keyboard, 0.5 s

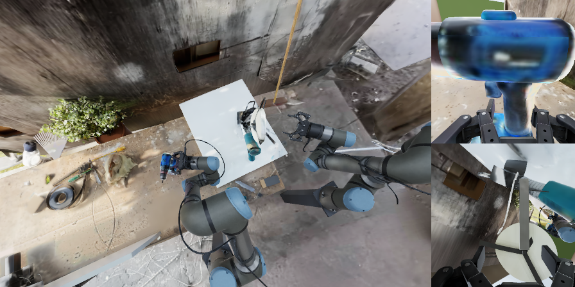R 362 802 353, -94 13 33, -24 44 -86, 88. L -296 989 181, -94 33 9, 7 -6 100, 54. Camera 1093, -1 96 29, 100 1 0

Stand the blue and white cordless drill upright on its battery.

L> f8 i1 x40
